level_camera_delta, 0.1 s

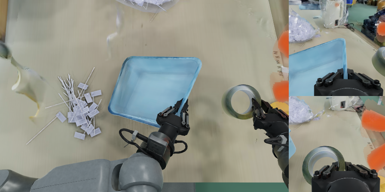R 330 676 154, 0 68 73, 100 0 0, 19. L 117 673 154, 44 50 75, 89 -14 -43, 11. Camera 853, -1 97 24, 100 1 0

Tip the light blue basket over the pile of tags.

R500500500500500500481 L524525500504503511489
